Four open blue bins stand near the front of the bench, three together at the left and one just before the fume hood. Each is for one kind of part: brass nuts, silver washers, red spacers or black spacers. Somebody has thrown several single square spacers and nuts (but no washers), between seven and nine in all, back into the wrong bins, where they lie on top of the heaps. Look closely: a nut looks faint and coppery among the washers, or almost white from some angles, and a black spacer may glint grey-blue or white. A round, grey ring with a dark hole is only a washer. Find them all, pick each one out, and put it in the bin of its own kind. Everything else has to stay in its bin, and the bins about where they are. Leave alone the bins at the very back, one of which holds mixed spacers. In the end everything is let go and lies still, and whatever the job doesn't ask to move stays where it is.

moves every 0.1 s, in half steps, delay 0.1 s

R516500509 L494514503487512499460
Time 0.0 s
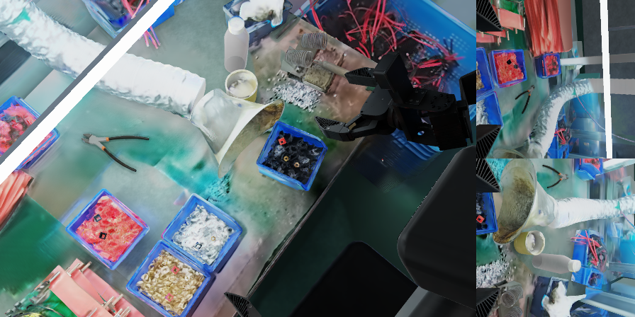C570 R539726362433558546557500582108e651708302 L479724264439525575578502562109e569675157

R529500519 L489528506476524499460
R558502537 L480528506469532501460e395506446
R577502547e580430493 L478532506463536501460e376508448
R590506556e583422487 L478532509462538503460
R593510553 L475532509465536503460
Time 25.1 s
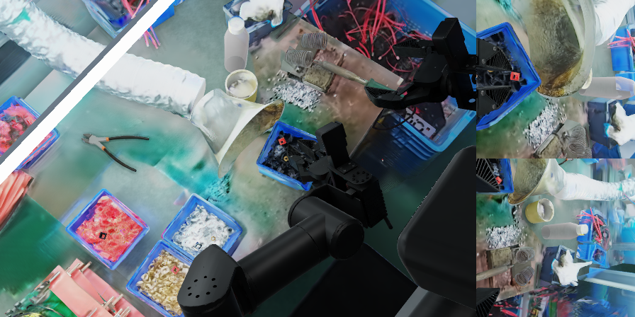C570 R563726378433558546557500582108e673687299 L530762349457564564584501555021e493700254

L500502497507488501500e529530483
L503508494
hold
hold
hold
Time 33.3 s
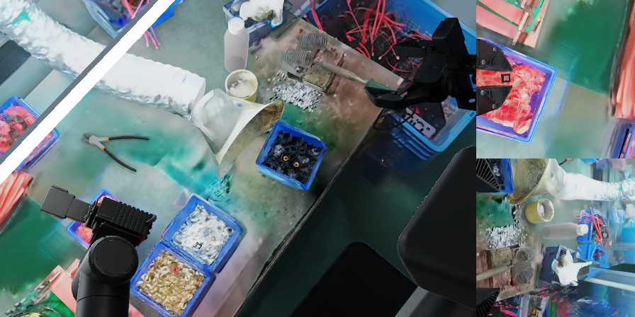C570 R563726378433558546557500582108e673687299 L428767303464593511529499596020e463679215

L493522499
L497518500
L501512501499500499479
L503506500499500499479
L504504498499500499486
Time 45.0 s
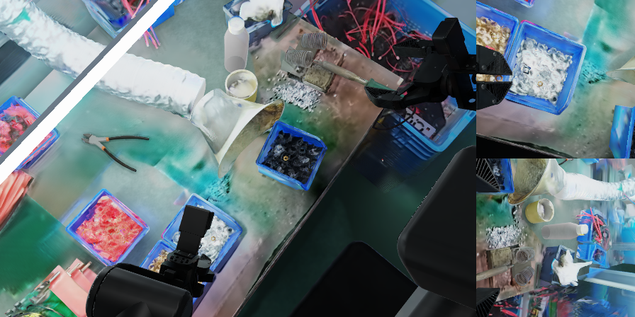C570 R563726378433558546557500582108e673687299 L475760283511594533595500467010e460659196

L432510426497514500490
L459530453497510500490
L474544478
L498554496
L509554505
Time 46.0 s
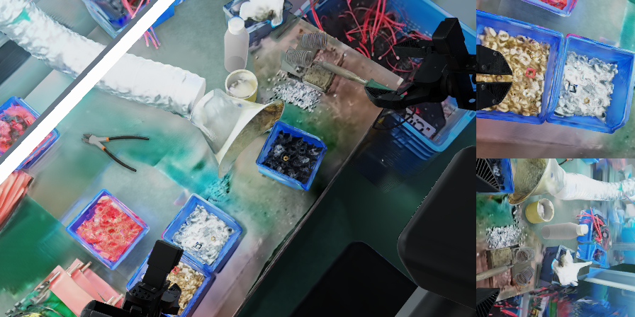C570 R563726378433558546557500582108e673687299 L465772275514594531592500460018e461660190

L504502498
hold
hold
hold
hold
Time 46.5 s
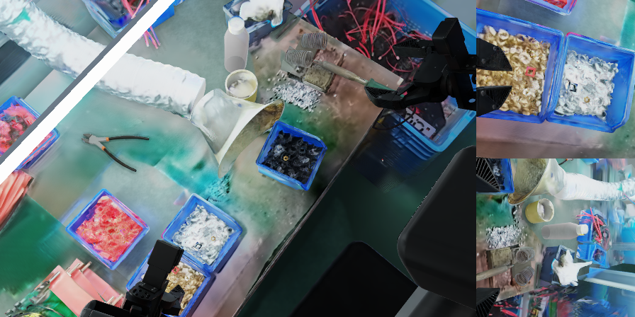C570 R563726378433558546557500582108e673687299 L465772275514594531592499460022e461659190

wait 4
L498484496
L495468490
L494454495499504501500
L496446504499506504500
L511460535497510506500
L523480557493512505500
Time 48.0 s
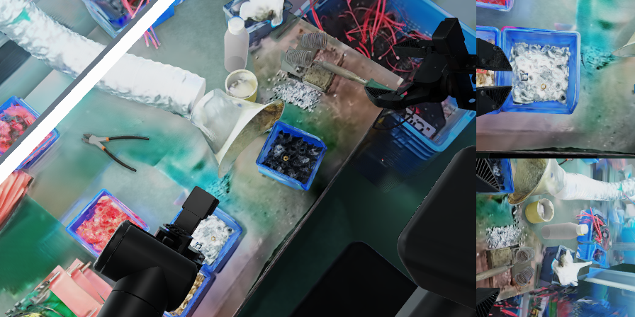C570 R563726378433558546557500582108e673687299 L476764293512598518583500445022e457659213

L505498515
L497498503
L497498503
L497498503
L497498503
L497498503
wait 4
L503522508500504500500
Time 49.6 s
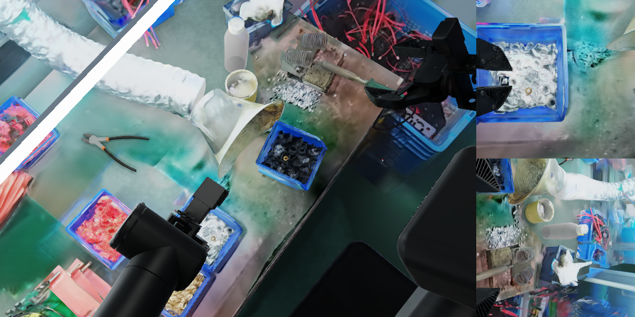C570 R563726378433558546557500582108e673687299 L477772298512598517581500441022e457663222

L503512500499500499478
L501506499499500499478
L501502499501500499485
L503502497501500499489
L501504496500500500489
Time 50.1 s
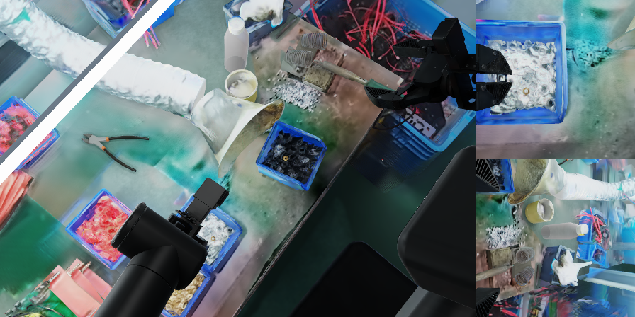C570 R563726378433558546557500582108e673687299 L478773298512598517581500441012e458663223

L503504497500500500489
L500484494
L497466492
L490442490
L488428492
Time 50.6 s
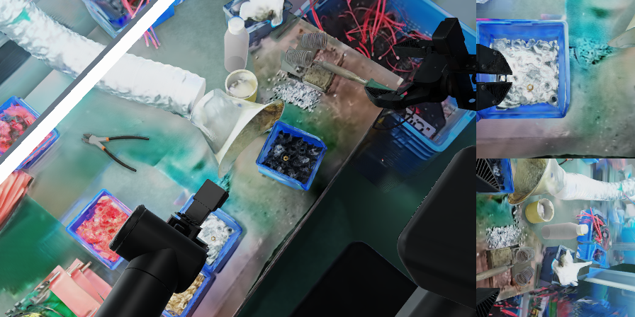C570 R563726378433558546557500582108e673687299 L478768296513598516581499441012e457661221

L490452499
L494480503
hold
hold
hold
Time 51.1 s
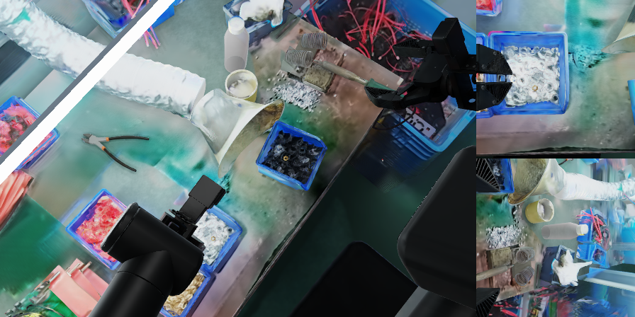C570 R563726378433558546557500582108e673687299 L476762296512598517581500441012e456658220

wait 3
L513496512
L528494523
L558488549504500498490
L579484562506500497490
L599484578507500495490
L605486584508498494490
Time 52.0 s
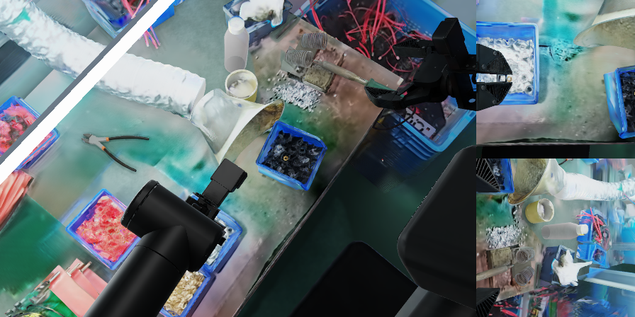C570 R563726378433558546557500582108e673687299 L491759307513597519582500442012e459661230

L609490585508498494490
L608494584507498495490
L611500584505500494490
L612504585505500494490
L593508573505498494490e551518577
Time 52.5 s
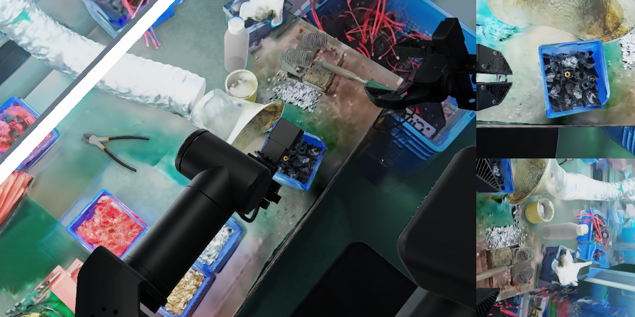C570 R563726378433558546557500582108e673687299 L518757328517595525582500443012e468670250

L582512562504498496490e546512562
L548534545
L538552535504500498490
L521560519
L513556512
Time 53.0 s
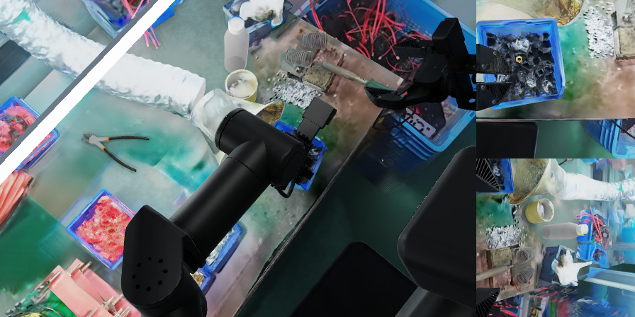C570 R563726378433558546557500582108e673687299 L530766339519594529583500444012e478675262

L512534508
L506516503
L503504503500498500514
L503502503500498500509
L504500501500500500506
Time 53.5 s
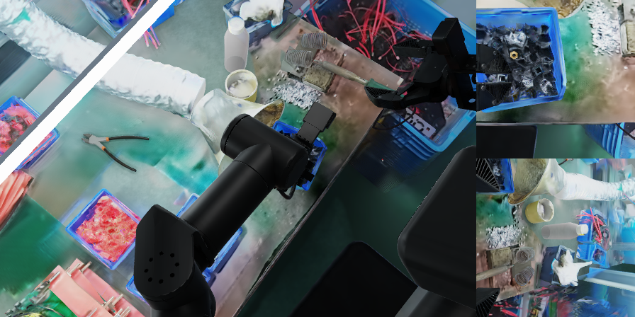C570 R563726378433558546557500582108e673687299 L532770340519594528583500445018e480677263

hold
hold
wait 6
L493486499
L487474496
L479470502507480495500
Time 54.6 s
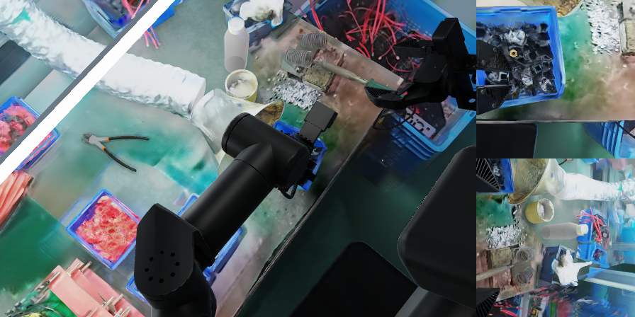C570 R563726378433558546557500582108e673687299 L531768339519594528583500444019e479679261

L475474507514460494500
L476484505515452492500
L483488506515452490500
L489494506511468491500
L494498500505482494500
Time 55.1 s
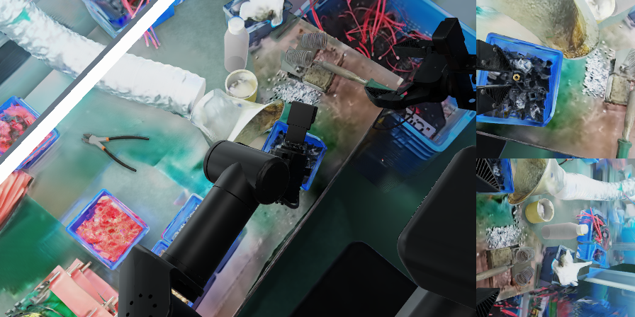C570 R563726378433558546557500582108e673687299 L525764342510589544597501477019e476685252

L499498501503492497500
hold
hold
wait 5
L503520514
L507538528
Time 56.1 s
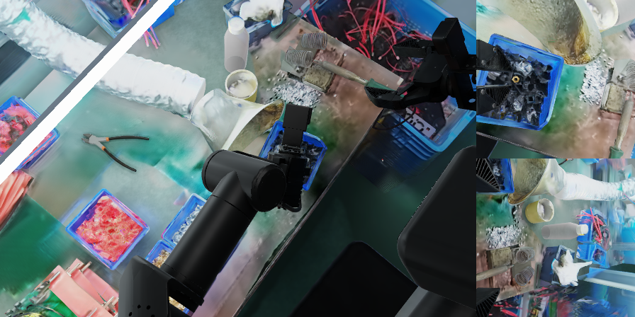C570 R563726378433558546557500582108e673687299 L524764344509588547598500481019e477688250

L509544525
L506540517
L503530511
L505520507
L504512504
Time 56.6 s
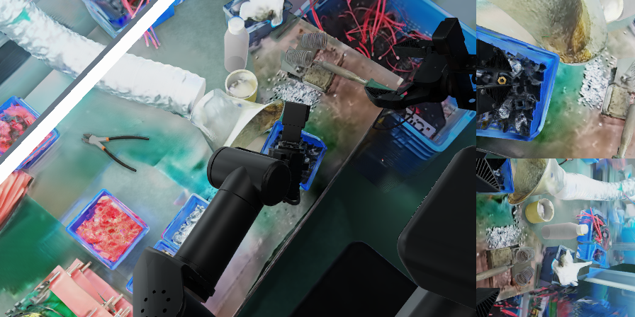C570 R563726378433558546557500582108e673687299 L526772348510588546598500481019e481690253

L503510503
L501506501499500501481
L503504500499500501481
L501504499499500499487
L501504496499502499491
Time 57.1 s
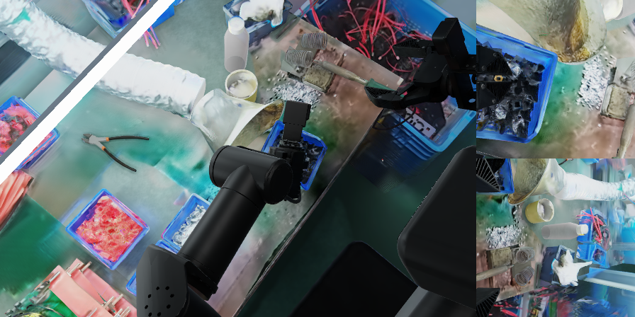C570 R563726378433558546557500582108e673687299 L526773349509588546598500481009e482690254

L500504497499502501491
L500504497499500501491
L497488489
L496472480
L493440472
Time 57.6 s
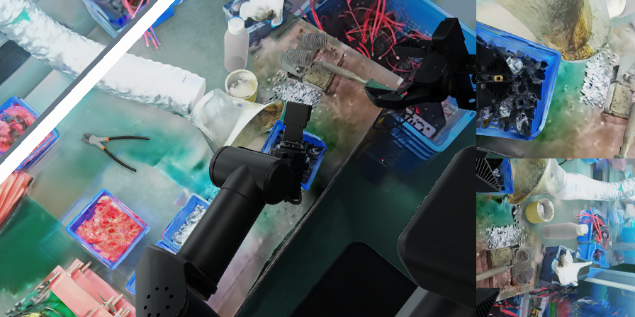C570 R563726378433558546557500582108e673687299 L526771346510589545598499480009e480689253

L492418468
L491442483
L496478499e487486496
L500496503
L500496503
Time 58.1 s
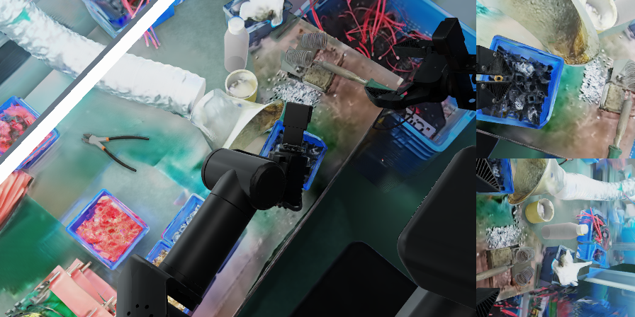C570 R563726378433558546557500582108e673687299 L525762342509589545598500480009e476687249

L500496503
L500496503
L501496501
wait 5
L487500488500504500491
L474500476499506501491
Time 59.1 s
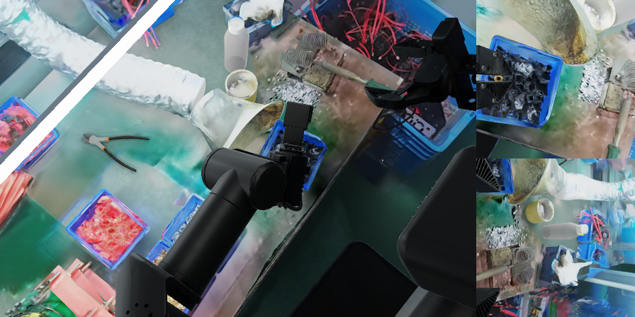C570 R563726378433558546557500582108e673687299 L525761341511588546598499479009e474685247

L444500448497512503491
L431498430496518502491
L408498414495518506491
L406496407495520506491
L404498403494522503491
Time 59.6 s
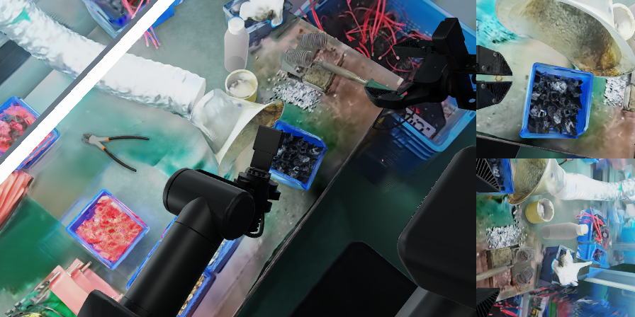C570 R563726378433558546557500582108e673687299 L507760324515590541594500465009e464677232

L402498403494522503491
L403500405496522504491
L404500403495522506491
L406502402493520505491e491442413
L404502403494520503491
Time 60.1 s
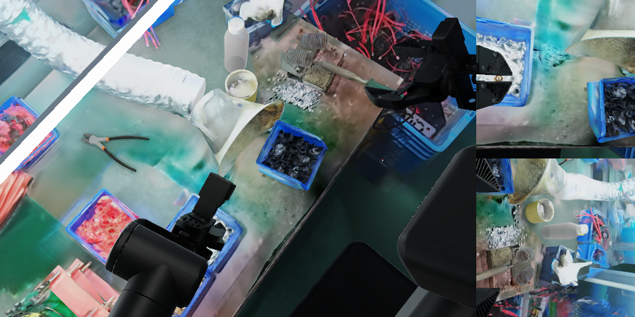C570 R563726378433558546557500582108e673687299 L483760300521592533584500446009e458664208

L402506403494520503491
L401508400493520505491
L415510415494518503491
L425514428494514503491
L454530455496508502491
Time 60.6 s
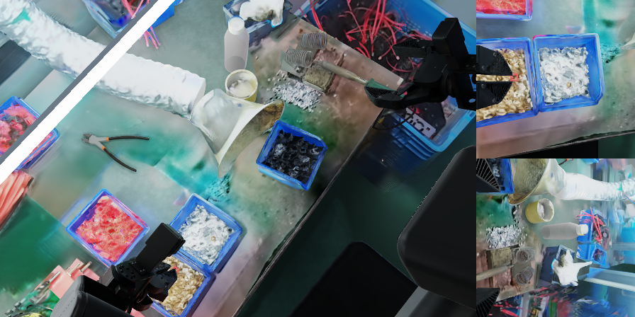C570 R563726378433558546557500582108e673687299 L462762279524594526573500431009e460657193

L475544477
L498552496
L507554504
L510534504
L507516498
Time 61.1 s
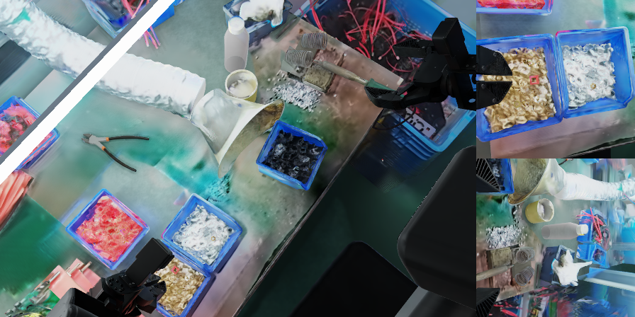C570 R563726378433558546557500582108e673687299 L459772277524594525572500431009e460659194

L503506500500502500514
L500504500500502500511
L500504500499500501508
hold
hold
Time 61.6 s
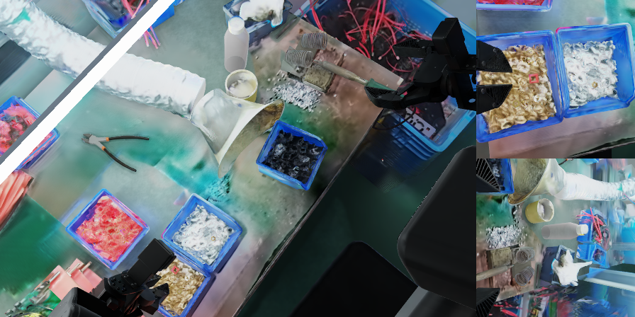C570 R563726378433558546557500582108e673687299 L459772277524594525572500431018e460660194

hold
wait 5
L496484496
L494470492
L491452495500504500500
L494442500501506499500
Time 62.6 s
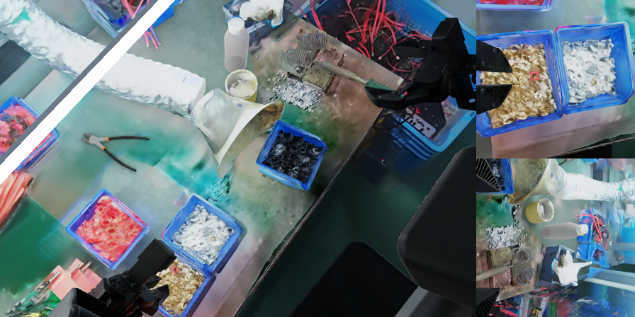C570 R563726378433558546557500582108e673687299 L460768276525594523571498430018e460659194

L514452524503510500500
L530470539501514501500
L560486564501522501500
L574494582501526501500
L580500585501526499500
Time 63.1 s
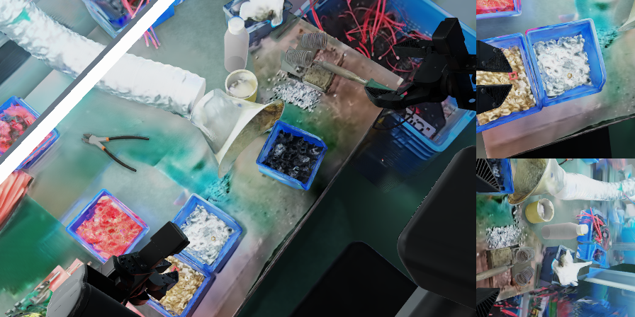C570 R563726378433558546557500582108e673687299 L469761287527594520560500420018e458657200

L575506578501524499500
L552508556500518500500
L535506538500512500500
L513504518
L506502508
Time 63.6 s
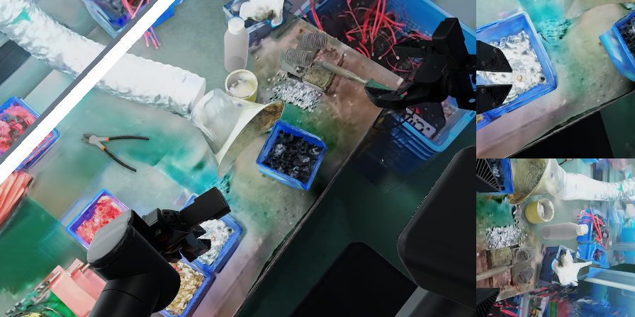C570 R563726378433558546557500582108e673687299 L482763300530594516548499412018e457659215

hold
L497498503
L497498503
hold
hold
hold
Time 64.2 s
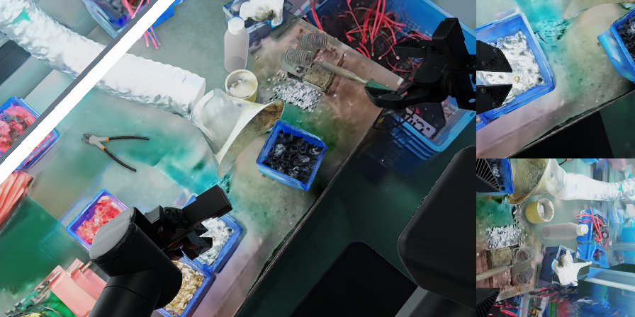C570 R563726378433558546557500582108e673687299 L482763300530594516548500412018e457660217

hold
L510524507499506504500
L520548513496512507500
L527556509496510504500
L519552504
L508536500
L507524498
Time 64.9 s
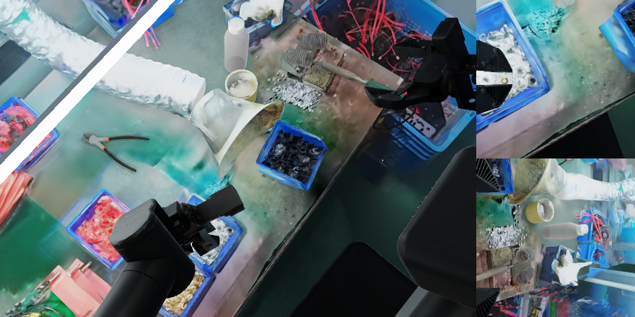C570 R563726378433558546557500582108e673687299 L486774302528595513544500410018e458664223

L504514501
L504510498
L503504500500500500482
L501502499500500500482
L501502499500500500488
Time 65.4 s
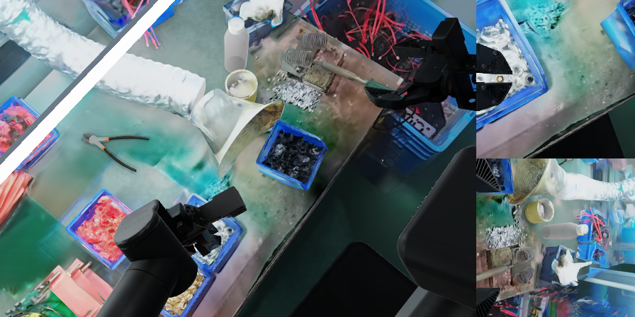C570 R563726378433558546557500582108e673687299 L486775303528595513544500410009e458666224

L501502499500500500492
L501502499500500500492
L501502499500500500492
L496484496
L490468493
L478432491
L471408490
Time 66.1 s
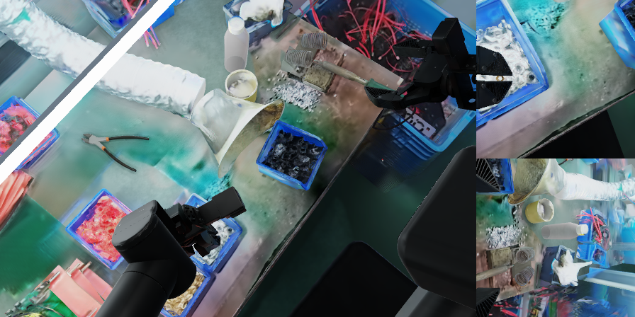C570 R563726378433558546557500582108e673687299 L485770301528595512544499410009e458663222

L476434499
L487474505
hold
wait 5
L491498486500494500492
L485496472500486500492
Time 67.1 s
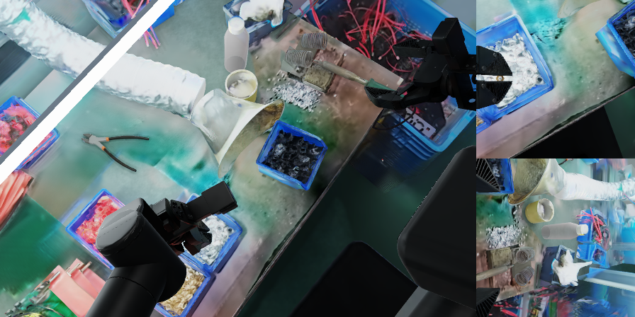C570 R563726378433558546557500582108e673687299 L482761300528595513545500411009e457658215

L464496445500472500492
L453494424500464500492
L438496405500454500492
L437498398500452500492
L446508411499458501492
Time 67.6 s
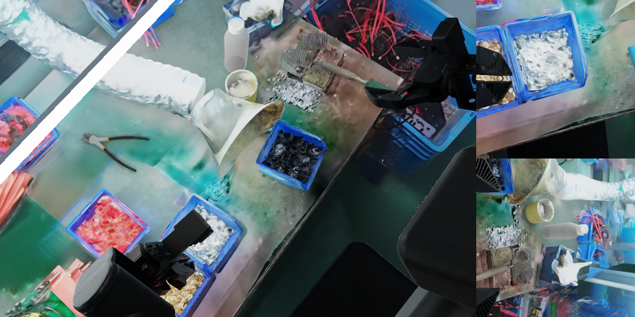C570 R563726378433558546557500582108e673687299 L470760280522595522572499430009e459656198

L458518431500466500492
L479536461500478500492
L489550479500488500492
L503550497
L506546503
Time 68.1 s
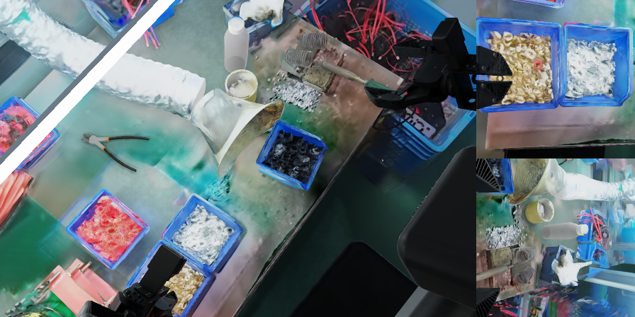C570 R563726378433558546557500582108e673687299 L464769271518595525583500444009e462657187

L506528505
L504516501
L500506500500498500514
L500502500500498500514
L499502501500500500512
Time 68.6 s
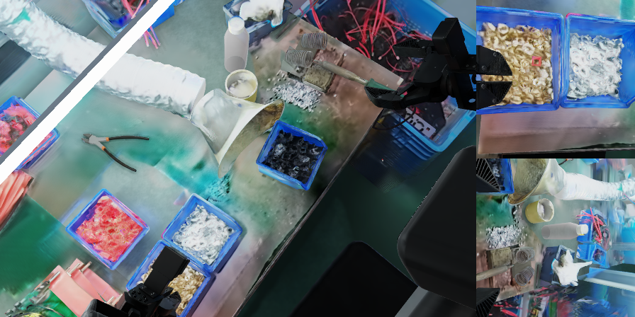C570 R563726378433558546557500582108e673687299 L465772272518595525583499444016e462659190

L497502500499500501505
hold
hold
hold
hold
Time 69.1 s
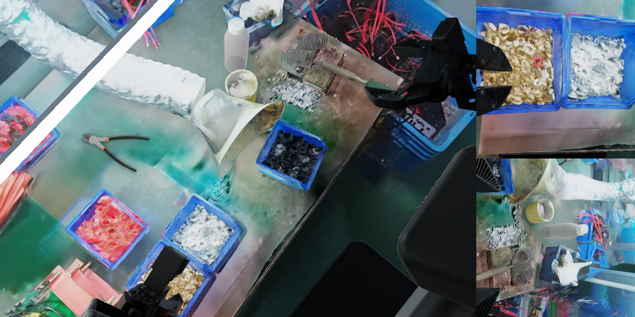C570 R563726378433558546557500582108e673687299 L465773272517595525583499444021e462659190

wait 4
L498484496
L494468492
L489452498499502501500
L487446505497502503500
L493462534495504506500
L499482554492504509500
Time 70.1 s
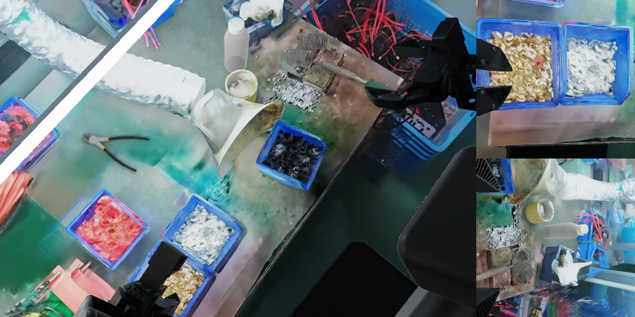C570 R563726378433558546557500582108e673687299 L463764272516596521582499443021e461657191

L507496561493506507500
L502502548495504506500
L498504526
L500502511
hold
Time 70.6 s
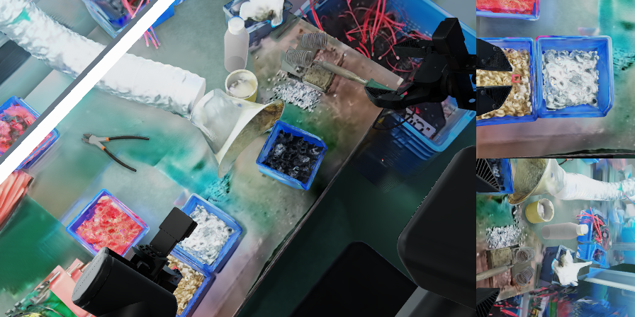C570 R563726378433558546557500582108e673687299 L465763283513598517580500440021e458657203

hold
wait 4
L505522507
L509546514
L515550511
L512542505
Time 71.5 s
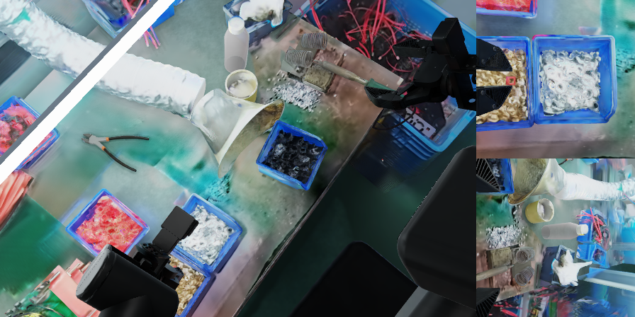C570 R563726378433558546557500582108e673687299 L466770285512598517581500441021e457660205

L506528503
L504520501
L501510501497500500479
L503504500497500500479
L504502498499502499486
